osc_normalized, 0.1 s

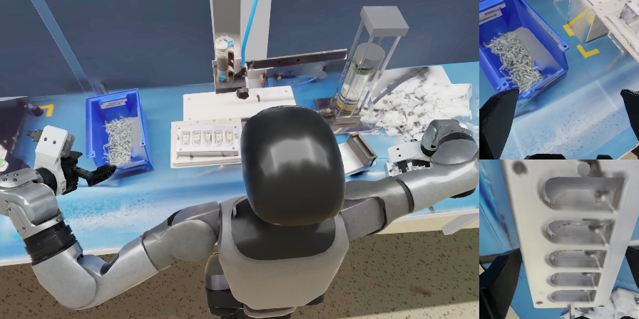R 197 -421 29, -4 -12 -99, 99 -10 -2, 81. L 166 348 210, 70 -39 -60, -46 -89 4, 81. Camera -185 74 740, 54 -3 -84, -6 -100 0

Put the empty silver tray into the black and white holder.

[0.002, 0.001, -0.015, 0.000, 0.000, 0.000, -0.93, 0.000, 0.000, 0.000, 0.000, 0.000, 0.000, -1.00]
